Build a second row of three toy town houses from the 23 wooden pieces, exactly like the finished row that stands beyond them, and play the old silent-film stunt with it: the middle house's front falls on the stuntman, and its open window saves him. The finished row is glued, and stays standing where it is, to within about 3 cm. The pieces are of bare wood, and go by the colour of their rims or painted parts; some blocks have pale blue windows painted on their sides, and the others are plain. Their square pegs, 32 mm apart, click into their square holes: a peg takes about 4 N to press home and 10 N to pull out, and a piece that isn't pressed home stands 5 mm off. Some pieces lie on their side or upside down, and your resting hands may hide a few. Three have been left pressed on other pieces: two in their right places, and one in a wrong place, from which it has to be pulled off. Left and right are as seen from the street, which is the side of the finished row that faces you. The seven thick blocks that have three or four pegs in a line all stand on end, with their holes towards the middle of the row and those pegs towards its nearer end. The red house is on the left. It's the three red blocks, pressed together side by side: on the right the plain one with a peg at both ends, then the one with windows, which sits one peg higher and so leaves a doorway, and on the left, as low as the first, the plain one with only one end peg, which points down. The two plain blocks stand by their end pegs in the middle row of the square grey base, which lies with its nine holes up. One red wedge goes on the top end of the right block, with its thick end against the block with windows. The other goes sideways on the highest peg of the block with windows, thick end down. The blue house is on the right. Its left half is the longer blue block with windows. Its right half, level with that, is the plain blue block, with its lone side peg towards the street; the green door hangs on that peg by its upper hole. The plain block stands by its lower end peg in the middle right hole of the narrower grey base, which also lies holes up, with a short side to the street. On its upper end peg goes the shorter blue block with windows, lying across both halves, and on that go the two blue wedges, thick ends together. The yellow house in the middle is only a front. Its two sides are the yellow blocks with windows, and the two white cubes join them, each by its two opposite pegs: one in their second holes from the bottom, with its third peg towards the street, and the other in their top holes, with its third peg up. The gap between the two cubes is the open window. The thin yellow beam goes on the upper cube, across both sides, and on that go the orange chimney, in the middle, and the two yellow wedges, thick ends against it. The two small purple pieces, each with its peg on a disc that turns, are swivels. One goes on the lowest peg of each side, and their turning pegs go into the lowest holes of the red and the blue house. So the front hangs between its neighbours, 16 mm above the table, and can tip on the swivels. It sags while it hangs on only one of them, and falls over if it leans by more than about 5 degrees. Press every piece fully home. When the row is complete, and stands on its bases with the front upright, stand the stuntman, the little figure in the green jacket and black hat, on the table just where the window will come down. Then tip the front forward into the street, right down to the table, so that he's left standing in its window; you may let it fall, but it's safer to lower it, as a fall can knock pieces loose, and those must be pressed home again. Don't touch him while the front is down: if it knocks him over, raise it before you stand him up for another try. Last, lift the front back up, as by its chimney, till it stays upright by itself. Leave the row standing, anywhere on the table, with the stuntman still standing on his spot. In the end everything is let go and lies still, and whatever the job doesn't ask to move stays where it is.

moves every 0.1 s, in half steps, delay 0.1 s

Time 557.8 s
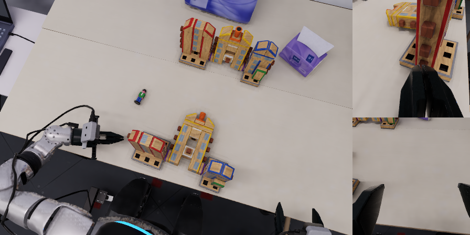C573 R573678248515544589598501482081e539647169 L458697294594535504504500400002e403653257

hold
hold
hold
hold
hold
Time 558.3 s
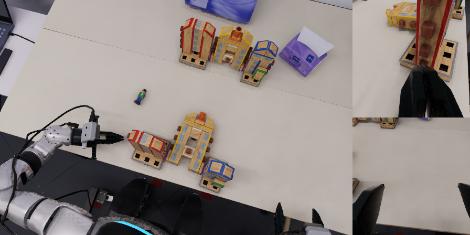C573 R573678247516544588598500482081e539647169 L458697294594535504504500400002e403653256

hold
L496498500499494498500
L491496500499488498500
L498498492501478497500
L512496488502470495500
